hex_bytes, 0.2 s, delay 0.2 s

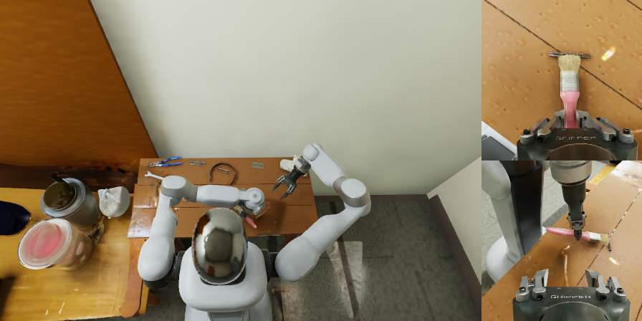R 217 1247 592, -56 71 -43, -60 1 80, 56. L 56 1362 518, -9 99 12, 80 0 61, 18. Camera 1391, 2 84 54, 100 -2 0

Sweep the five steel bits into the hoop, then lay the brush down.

8008008008008008007259377E4833800800800FFF
